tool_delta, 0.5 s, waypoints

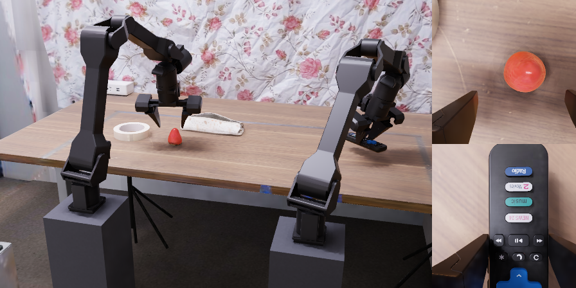R 416 474 1274, -19 95 26, 87 4 50, 36. L -133 457 1356, 2 95 31, 100 1 -8, 64. Camera 527, 0 36 93, 100 0 0

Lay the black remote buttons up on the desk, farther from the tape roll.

R489501532500500500525 L501505552499501501499
